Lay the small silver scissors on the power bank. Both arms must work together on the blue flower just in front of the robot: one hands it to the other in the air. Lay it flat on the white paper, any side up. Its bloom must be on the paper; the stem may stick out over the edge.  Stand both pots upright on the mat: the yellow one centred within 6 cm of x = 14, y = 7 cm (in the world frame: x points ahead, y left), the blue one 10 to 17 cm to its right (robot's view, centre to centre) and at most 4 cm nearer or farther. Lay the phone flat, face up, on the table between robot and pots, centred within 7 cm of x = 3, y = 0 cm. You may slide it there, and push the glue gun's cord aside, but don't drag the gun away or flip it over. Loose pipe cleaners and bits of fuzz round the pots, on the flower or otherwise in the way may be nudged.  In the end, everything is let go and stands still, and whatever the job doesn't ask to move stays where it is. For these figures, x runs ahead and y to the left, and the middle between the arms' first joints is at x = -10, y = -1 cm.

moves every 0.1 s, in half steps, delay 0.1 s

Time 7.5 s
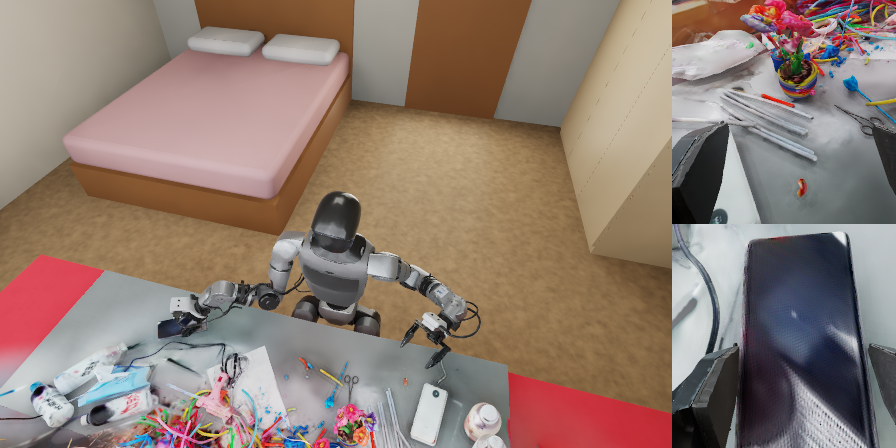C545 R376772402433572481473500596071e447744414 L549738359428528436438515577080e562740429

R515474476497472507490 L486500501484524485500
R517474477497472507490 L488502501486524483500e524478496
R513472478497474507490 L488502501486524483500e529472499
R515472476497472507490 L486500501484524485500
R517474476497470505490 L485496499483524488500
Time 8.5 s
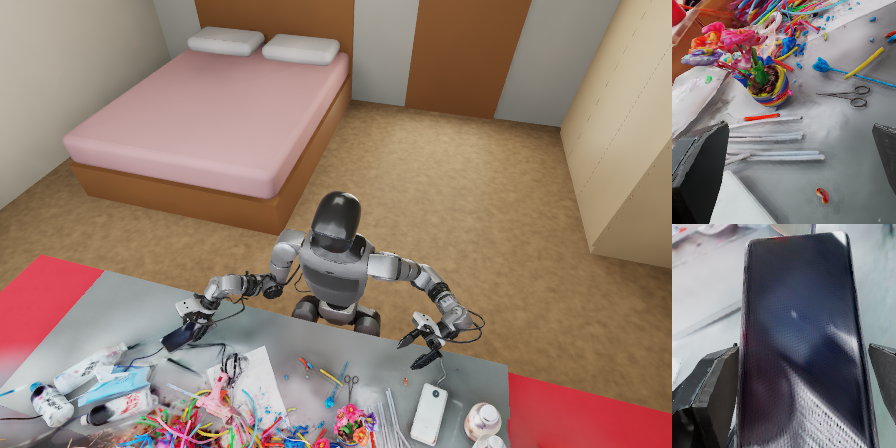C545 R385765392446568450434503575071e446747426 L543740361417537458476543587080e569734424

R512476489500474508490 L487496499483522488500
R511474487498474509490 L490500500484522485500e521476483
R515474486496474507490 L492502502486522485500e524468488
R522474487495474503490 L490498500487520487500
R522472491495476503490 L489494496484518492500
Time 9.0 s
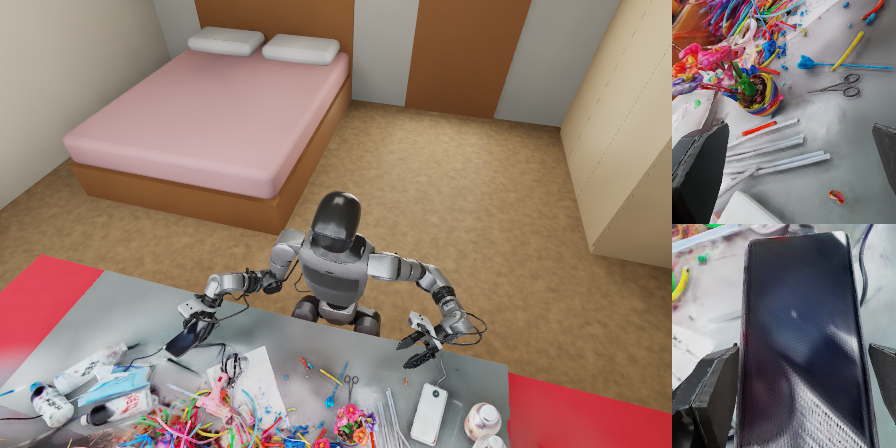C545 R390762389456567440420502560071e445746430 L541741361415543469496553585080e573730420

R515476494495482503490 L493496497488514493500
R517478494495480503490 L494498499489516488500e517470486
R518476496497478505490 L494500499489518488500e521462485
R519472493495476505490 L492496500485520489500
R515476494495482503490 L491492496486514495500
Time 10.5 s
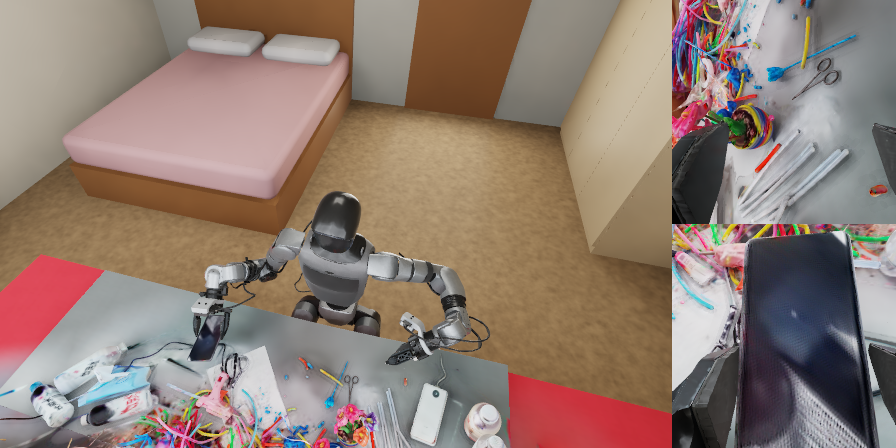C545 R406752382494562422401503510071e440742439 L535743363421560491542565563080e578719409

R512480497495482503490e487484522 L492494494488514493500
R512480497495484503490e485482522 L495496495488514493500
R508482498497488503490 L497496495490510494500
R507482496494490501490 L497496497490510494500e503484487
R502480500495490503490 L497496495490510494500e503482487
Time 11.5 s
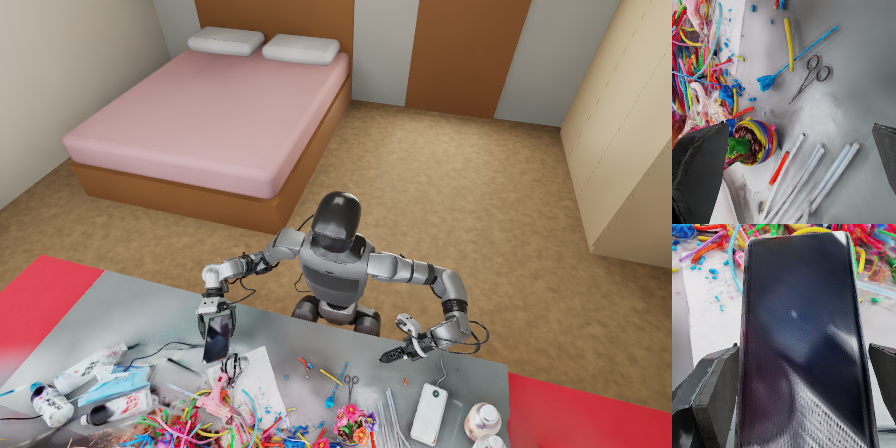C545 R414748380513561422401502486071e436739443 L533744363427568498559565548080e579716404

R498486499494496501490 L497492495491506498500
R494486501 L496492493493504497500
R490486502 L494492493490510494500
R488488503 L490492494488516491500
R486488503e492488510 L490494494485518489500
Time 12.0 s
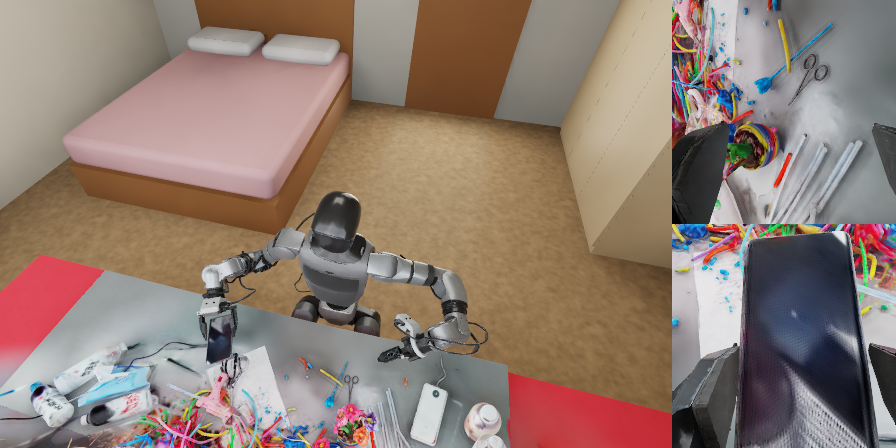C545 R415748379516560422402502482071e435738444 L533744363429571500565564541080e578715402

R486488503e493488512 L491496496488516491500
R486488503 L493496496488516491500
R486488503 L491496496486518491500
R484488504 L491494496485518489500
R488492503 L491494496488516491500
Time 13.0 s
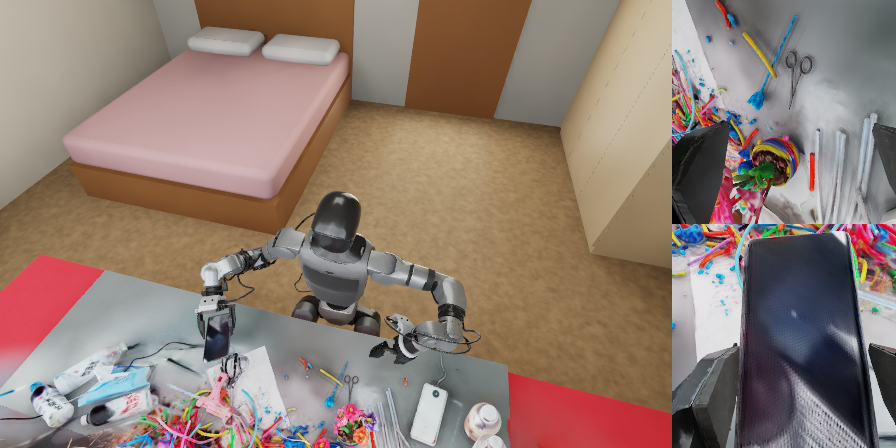C545 R414746379514559421401501484071e434736445 L530745363448585504585552501080e577711394

L503498497478534476500
L501498498486520485500
L503498497494508493500
L503496495
L501492494
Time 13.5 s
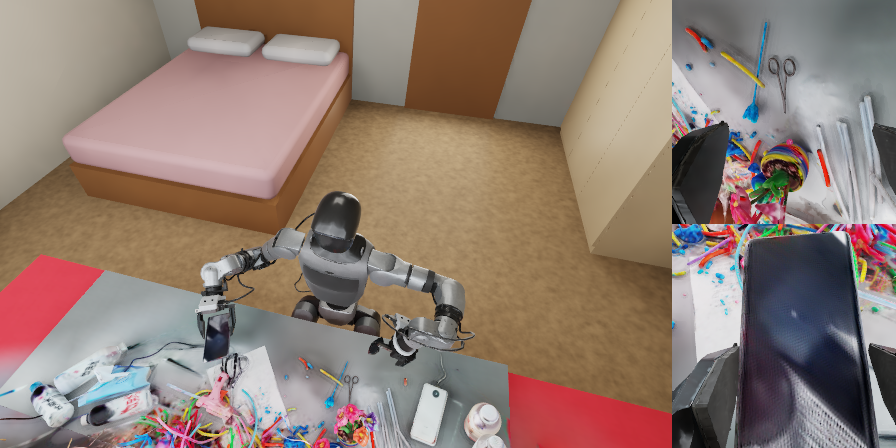C545 R414746379514559421401501484071e434736445 L531746363457590505589543484080e575708391

L500492492
L500490492
L500490492
L499494494
L497496497
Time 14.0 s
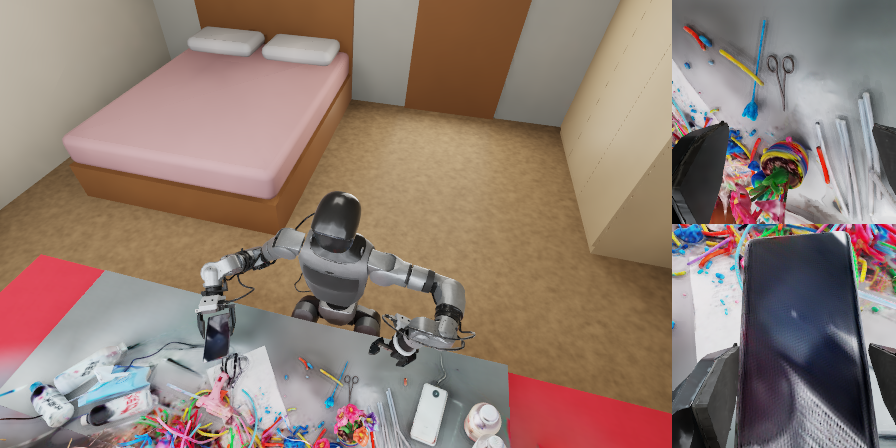C545 R414746379514559421401501484071e434736445 L531745362458591503589542484080e575708391

hold
hold
hold
R503502497500498500490e498498500
R510504491502494501490e497498497
R523510482503486503490e496498493
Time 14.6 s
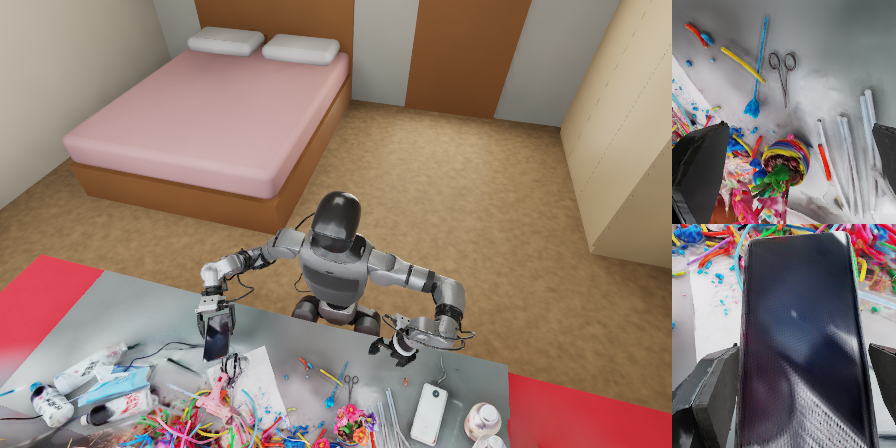C545 R414746379514560421401501483071e434736445 L531745362457590503589543484080e575708391

R539516472503480505490e495500489
R550520466504474509490e493498487
R565522460504468509490e490498484
R579524459505462511490e489498480
R589530461505460511490e491498479
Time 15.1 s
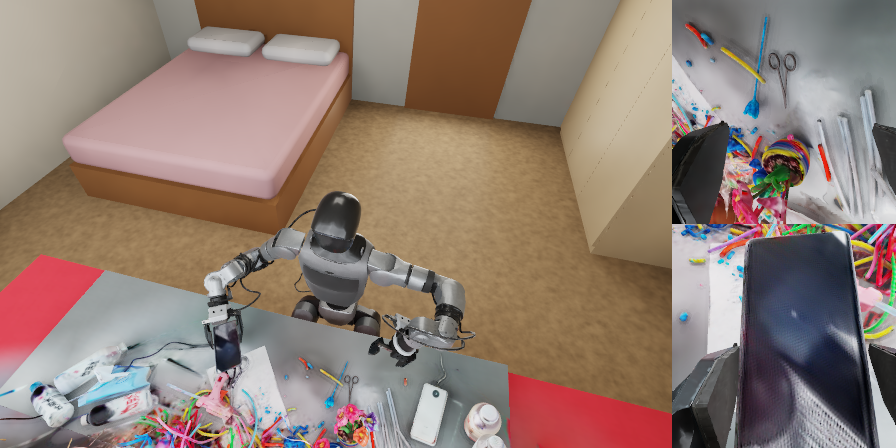C545 R424751372524564427406496465071e432735443 L531745362457590503589543484080e575708391

R600532464505456511490e489496478
R611534472502452510490e489496478
R617536481502450508490e491496478
R621538492502450508490e491496478
R624538504501450506490e491494478
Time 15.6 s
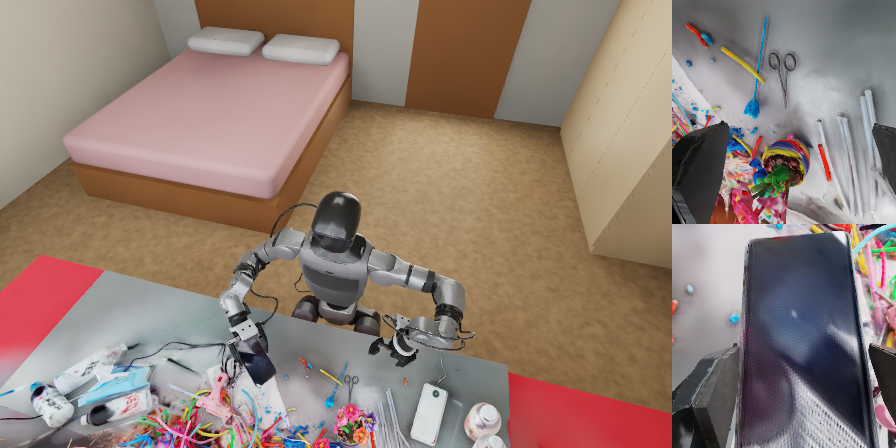C545 R445758367541569440423491437071e430734438 L531745362457590503589543484080e575708391

R625540518503452503490e491494478
R622538529504454499490e491494479
R618536538503456497490e493494479
R610532548505458495490e493494481
R602530556505460495490e494494483
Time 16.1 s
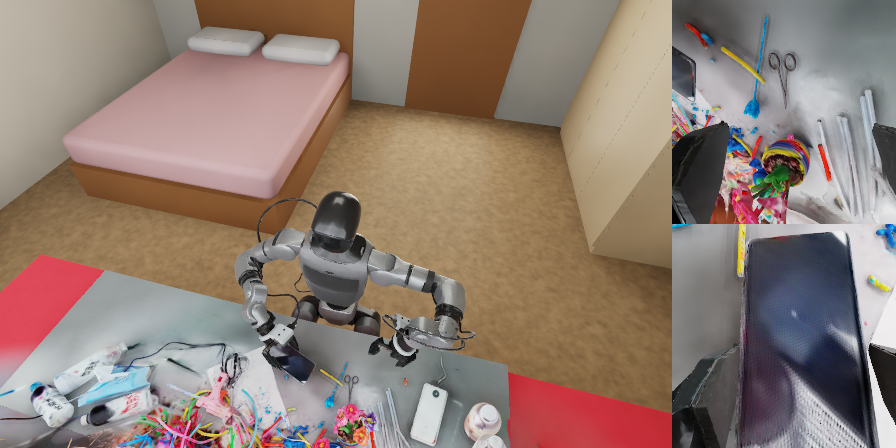C545 R469767373556572459448492415071e427732434 L531745362457590503589543484080e575708391

R590524561506464492490e494494485
R581520563506468492490e495496489
R570516562506472490490e498496490
R560512556506476490490e498496490
R550506548504480493490e498498490
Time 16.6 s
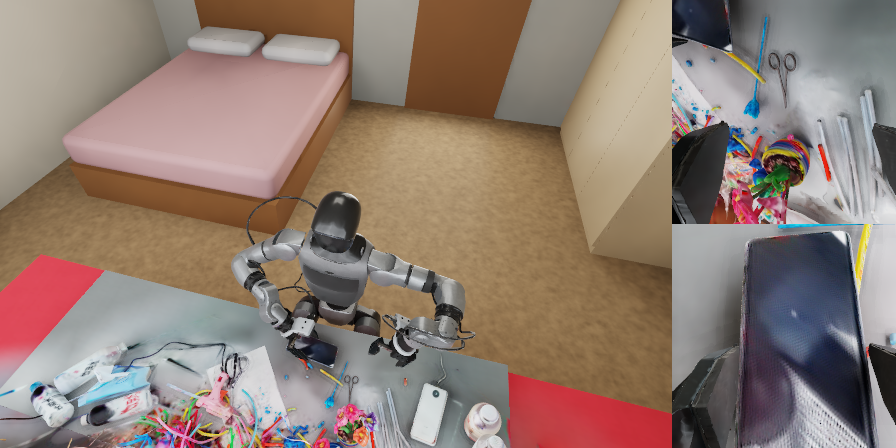C545 R482773385565572475466498406071e426730432 L531745362457590503589543484080e575708391

R542502537504484493490e500500492
R531498528503490493490e501500496
R520496516501494494490e501500498
R516492508499496494490
R515492505499496494490
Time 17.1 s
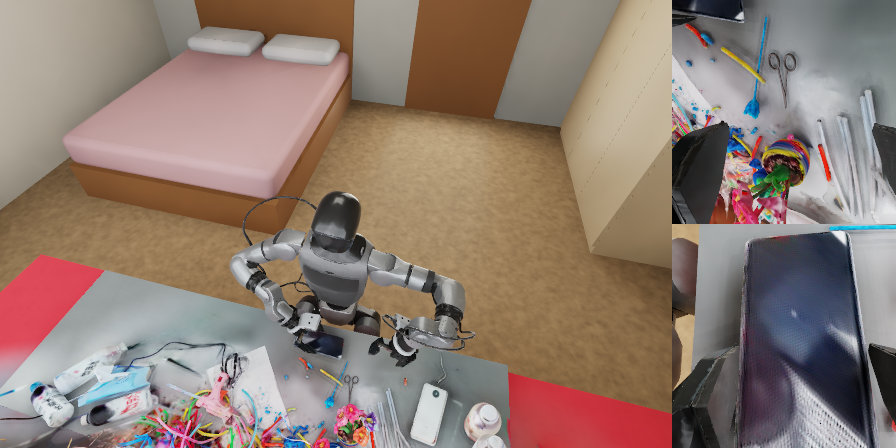C545 R486774389567572480471501404071e426730431 L531745362457590503589543484080e575708391

R515492505499496496490
R515494505499496496490
R515494505499496496490
R511494504
R507496503
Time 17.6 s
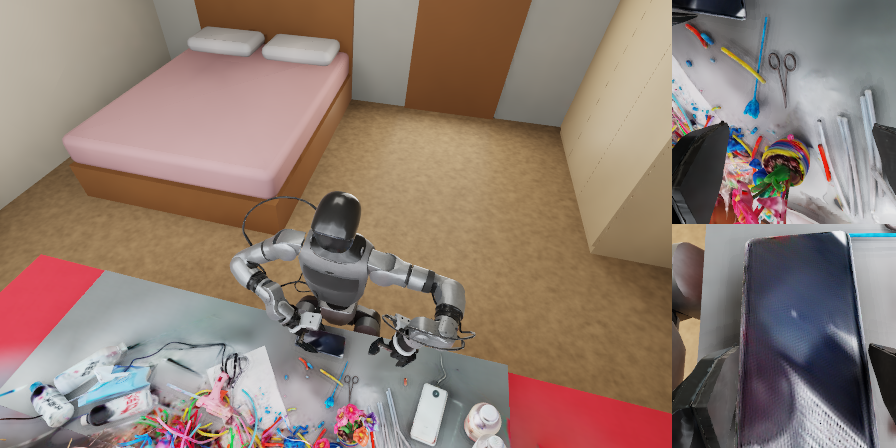C545 R487774390568571481472501404071e426730431 L531745362457590503589543484080e575708391

R504496501
hold
hold
R500504500
R500508500
R500512498
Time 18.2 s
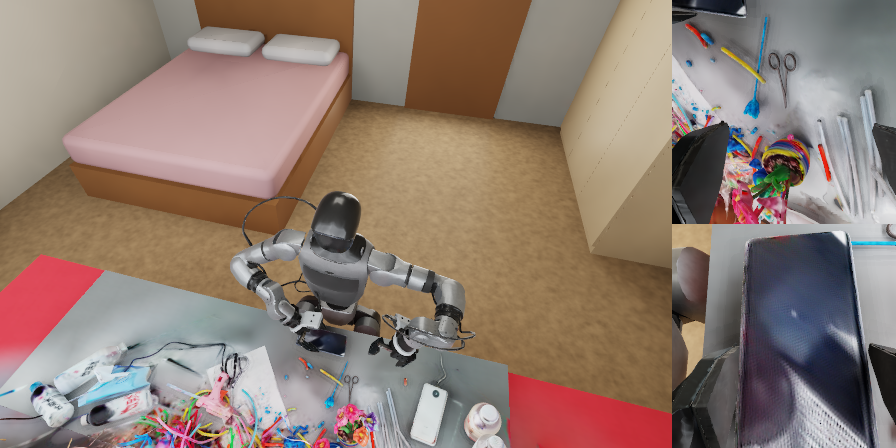C545 R488773390569570481473501404071e426730431 L531745362457590503589543484080e575708391

R496514499
R495512497
R496510499
R496512501
R496514501
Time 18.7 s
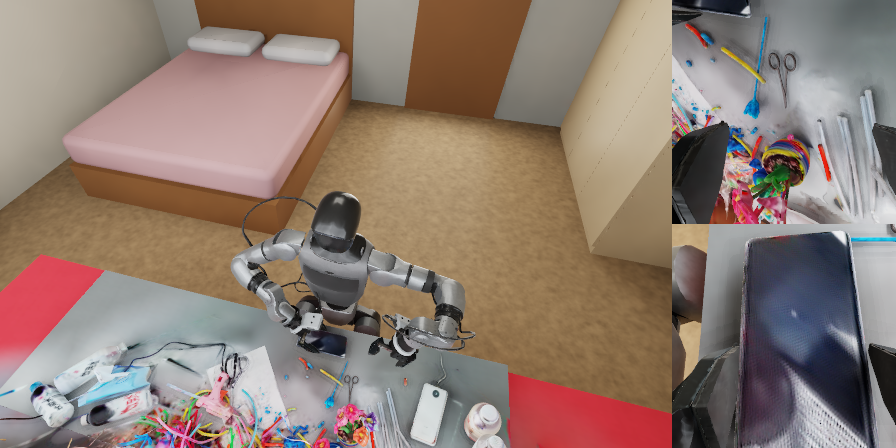C545 R488775390569570481473501404071e426731431 L531745362457590503589543484080e575708391

R496516501
R498512499
R498512500
R496512501
R496512499
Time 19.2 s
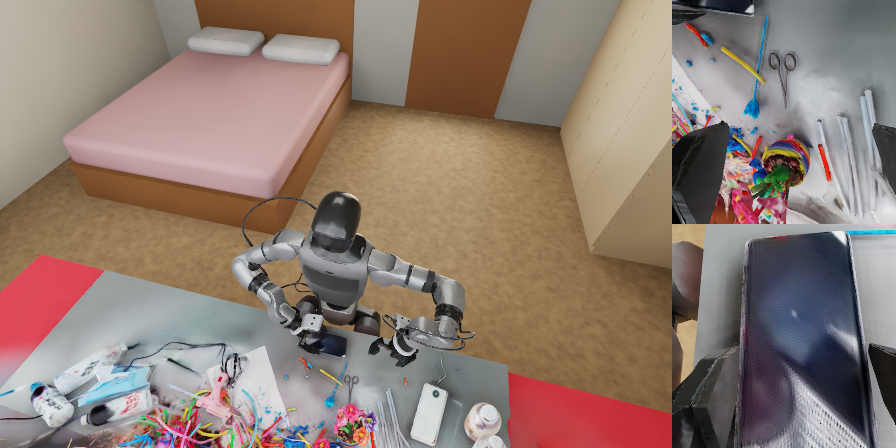C545 R488777390569570481473501404071e427731431 L531745362457590503589543484080e575708391

R496512501
R498512500
R496512501
R496512501
R496514501
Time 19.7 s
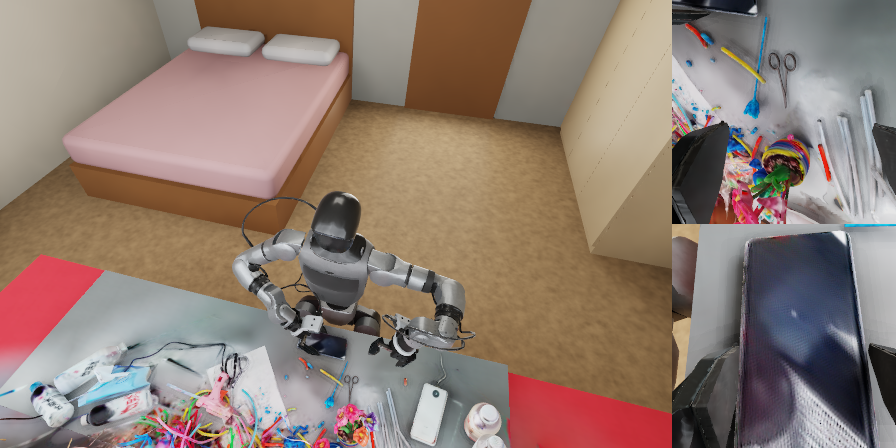C545 R488778390569570481473501404071e427732431 L531745362457590503589543484080e575708391

R498512500
R498512500
R495516503
R494516501
R493518504
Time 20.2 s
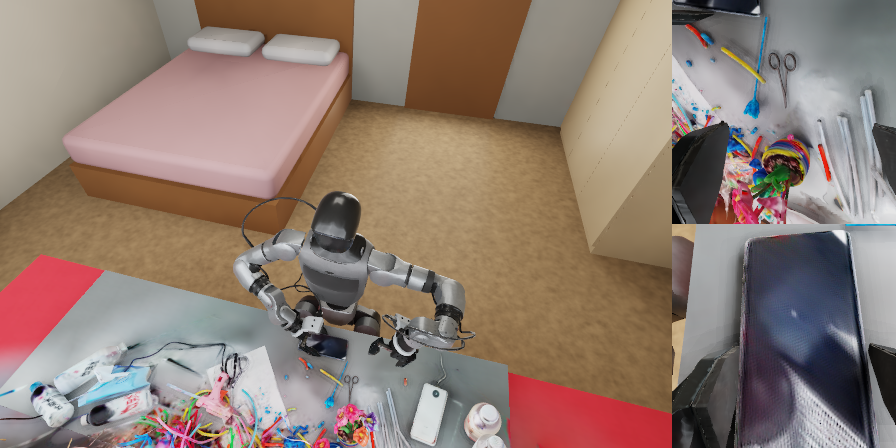C545 R489779389570569480473500404071e428733431 L531745362457590503589543484080e575708391

R500500500500500500490
R500500500
hold
hold
hold
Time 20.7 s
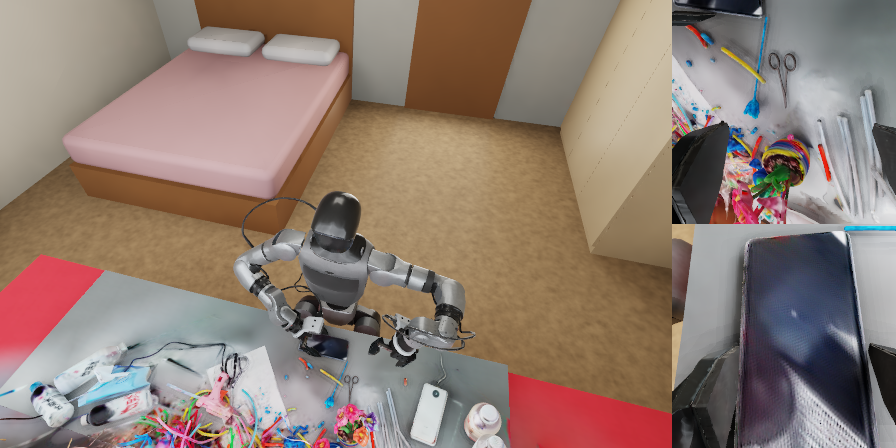C545 R489779389570568480473499404071e428733431 L531745362457590503589543484080e575708391

R496502501503502503514
R496502501505502505509
R498470500503502505507
R500438500
R484430492491488504500
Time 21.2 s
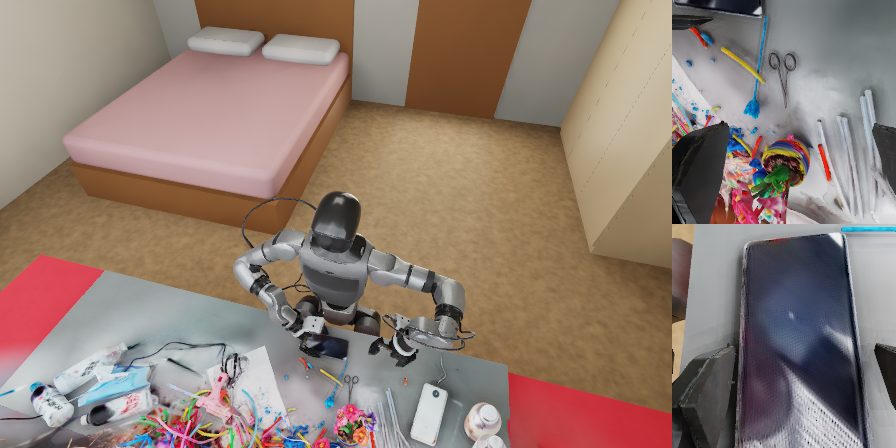C545 R489775389569570481473500404078e427731430 L531745362457590503589543484080e575708391

R467442483481478507500
R457452475473470508500
R461450472469468507500
R458452469465468508500
R453454466465468510500
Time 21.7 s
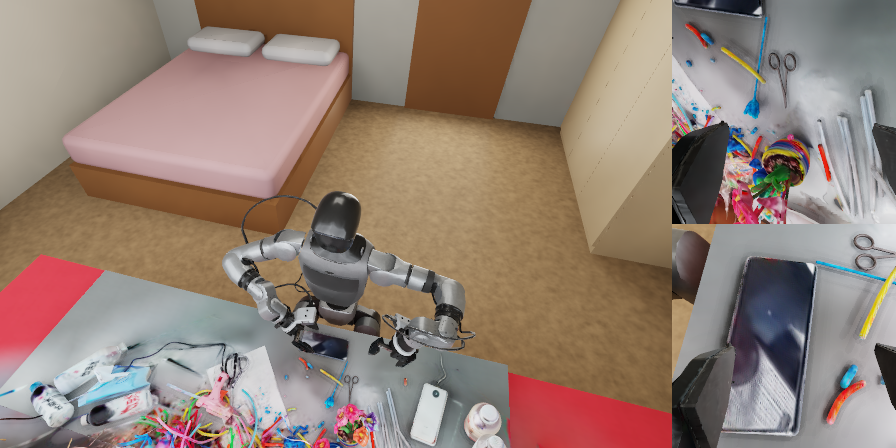C545 R482763385569571482494481402078e421722428 L531745362457590503589543484080e575708391

R453454466465468510500
R451454464465468510500
R451452464465468510500
R448452463463468511500
R446452463463470511500
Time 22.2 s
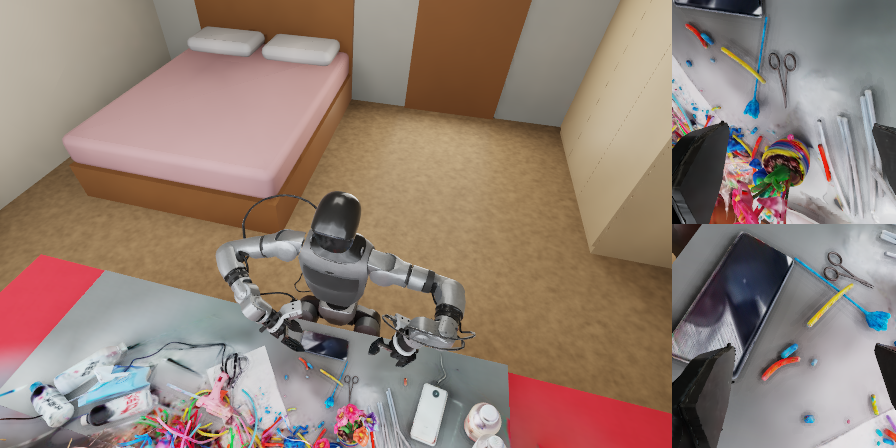C545 R473753379569570483521458412078e419714428 L531745362457590503589543484080e575708391

R446452463463470511500
R461466472477482507500
R475484481489494505500
R487494489
R489494488
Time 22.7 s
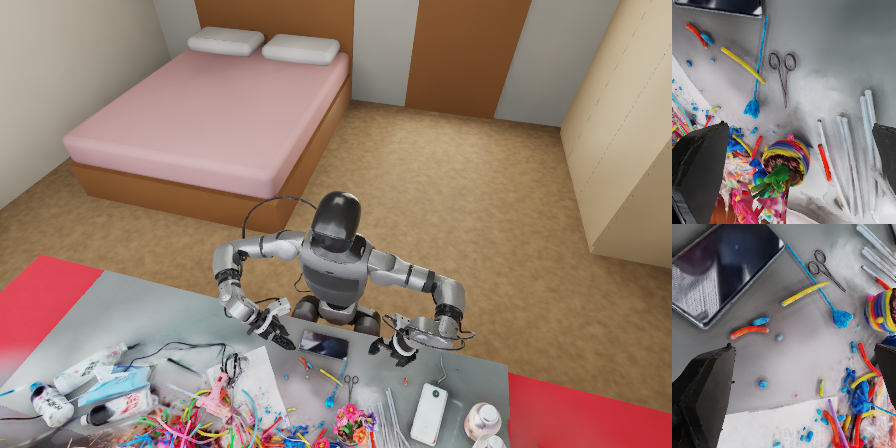C545 R467747376569570484535448422078e418712426 L531745362457590503589543484080e575708391

R489494488
R489494488
R492494492
R495496495
R497498497
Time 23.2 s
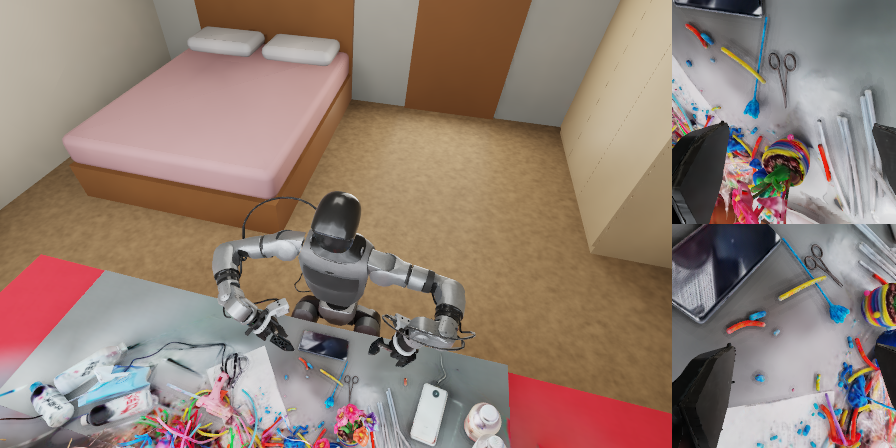C545 R466747374568571482534447423078e418712426 L531745362457590503589543484080e575708391

hold
hold
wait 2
L500502500e500500500
L498506500502498500500e500504498
L494514499505496497500e497508497
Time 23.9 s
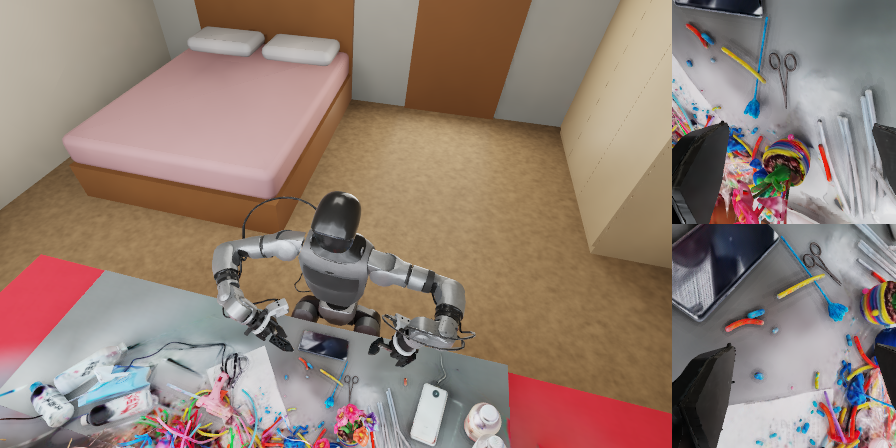C545 R466747374568571482534447423078e418712426 L531745362457590503589543484080e575709390

L489524496507492496500e496512491
L485534499511490493500e493516489
L484542500512490491500e492518485
L477546499512490489500e490520482
L473552500511490487500e487522478
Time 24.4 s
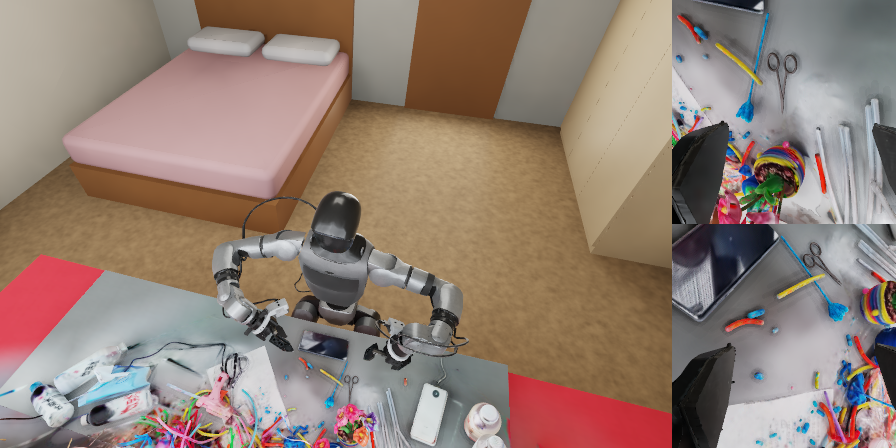C545 R466747374568571482534447423078e418712426 L527750361460592505591540492080e574711387

L472556504513490485500e484522475
L468556505510492483500e481520472
L466554504508494480500e476518469
L466554506505496478500e474516467
L468552505500498475500e471512466
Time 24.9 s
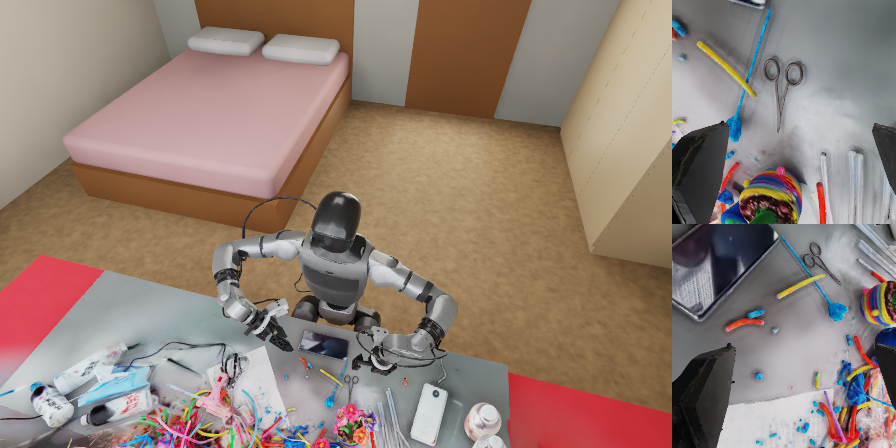C545 R466747374568571482534447423078e418712426 L519760360470595508595530500080e569715381

L471550507496500474500e469508466
L472546504492502475500e467506465
L476540504490504476500e468502467
L479534499486504477500e466498467
L483528496482506477500e466494469
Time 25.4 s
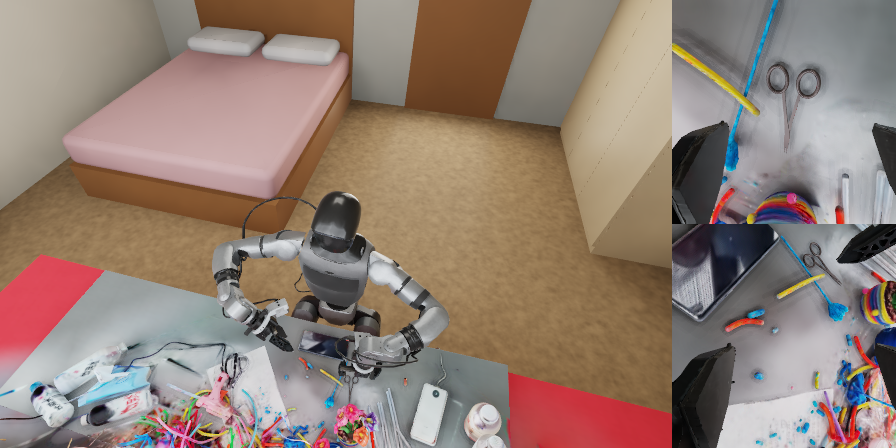C545 R466747374568571482534447423078e418712426 L512769360486599502599514498080e562715374

L488524494481506480500e469490472
L490520494481506482500e470490476
L492514494482506484500e472490478
L492510492482508486500e475490481
L496506491483508490500e480490484
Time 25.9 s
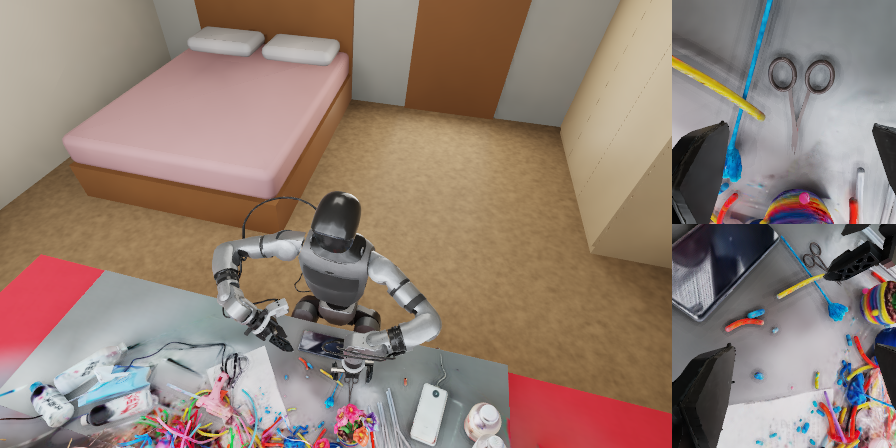C545 R466747374568571482534447423078e418712426 L510772358499599490600500494080e556713368

L496504493486506493500e485492489
L495502497491504496500e490494492
L493500497494504499500e493498496
L492498500496504501500
L492498500496506501500
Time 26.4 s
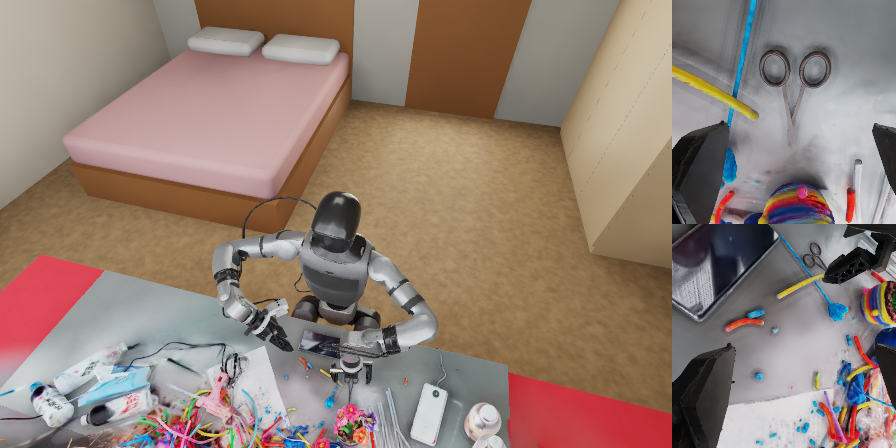C545 R466747374568571482534447423078e418712426 L511773357503599485600496494080e554712367

L492498500
L494498499
L494498499
L496498499
hold
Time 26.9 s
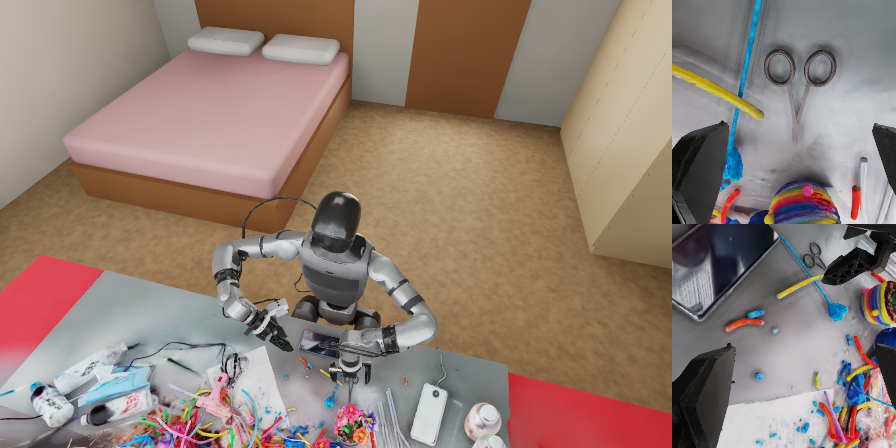C545 R466747374568571482534447423078e418712426 L510773357502599483600496492080e554712367

hold
hold
L500500500500500500460
L500502502500500500460
L502502501500502500460
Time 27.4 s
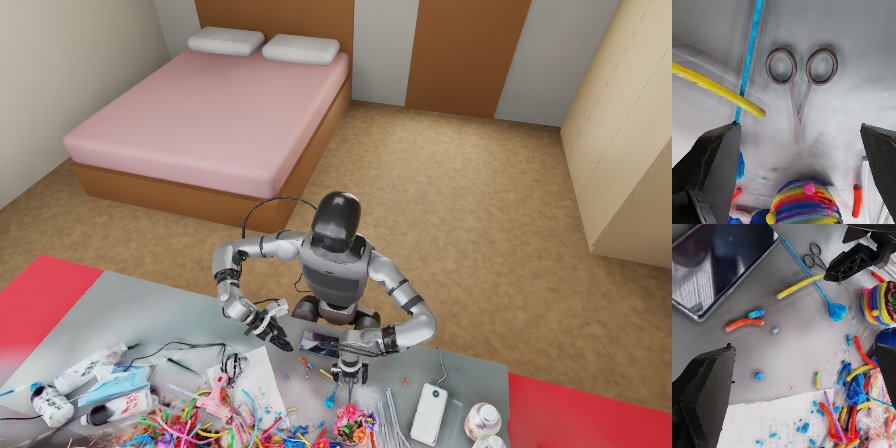C545 R466747374568571482534447423078e418712426 L510773357502599483600496491047e554712367

L502504501500502500478
L505504503502502500491
L505504503
L505508503
L504512501
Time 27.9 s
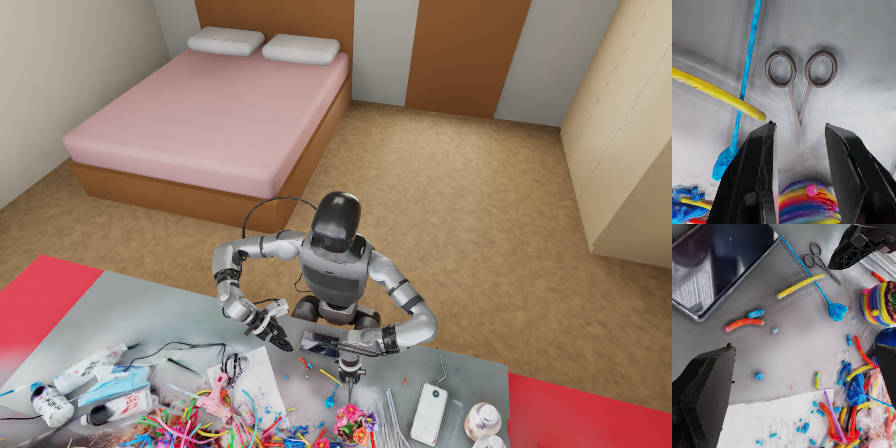C545 R466747374568571482534447423078e418712426 L510773357502599483599496489026e554712367

L504514499
L502512500
L502512500
L502514500
L502514500
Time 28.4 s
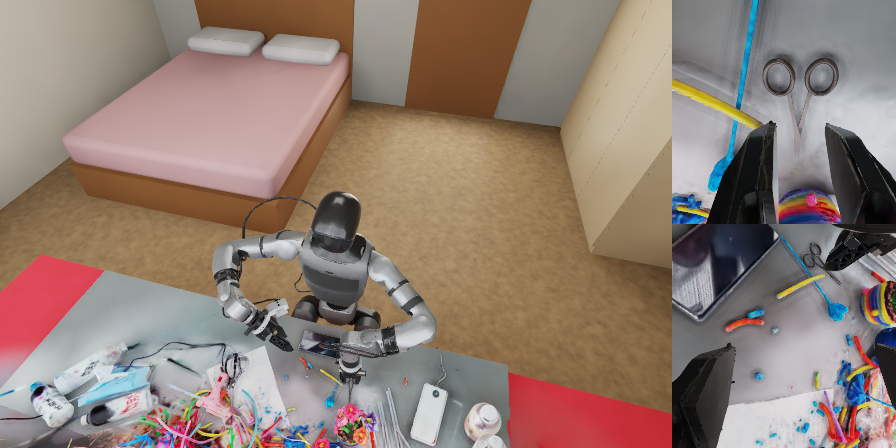C545 R466747374568571482534447423078e418712426 L510775357502599483599496489026e554713367

L502514500
L502514500
L502514500
L502512500
L502510500
